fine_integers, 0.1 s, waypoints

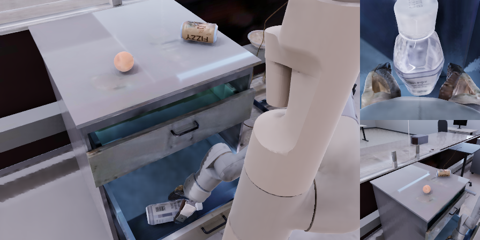R 267 110 -456, 12 63 -76, -95 29 9, 84. Camera -255 369 511, 65 -35 -68, -48 -88 0
26717,10972,-45647,-14843,20815,6449,8396

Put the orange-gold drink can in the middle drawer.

26704,11056,-45644,-14852,20776,6479,8630
